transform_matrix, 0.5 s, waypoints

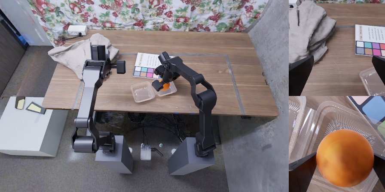R 385 -57 61, 12 12 -99, 65 -76 -1, 73. L 356 244 282, 75 -1 -66, -1 -100 0, 86. Camera -190 46 939, 49 2 -87, 3 -100 -1
right matrix: 0.751 0.650 0.117 0.385 0.639 -0.760 0.118 -0.057 0.166 -0.014 -0.986 0.061; gripper: 0.073
left matrix: 0.663 -0.011 0.748 0.356 -0.006 -1.000 -0.010 0.244 0.749 0.002 -0.663 0.282; gripper: 0.086

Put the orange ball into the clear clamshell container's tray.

right matrix: 0.751 0.650 0.117 0.385 0.639 -0.760 0.118 -0.057 0.166 -0.014 -0.986 0.046; gripper: 0.086
left matrix: 0.662 -0.011 0.749 0.356 -0.006 -1.000 -0.010 0.244 0.749 0.002 -0.662 0.282
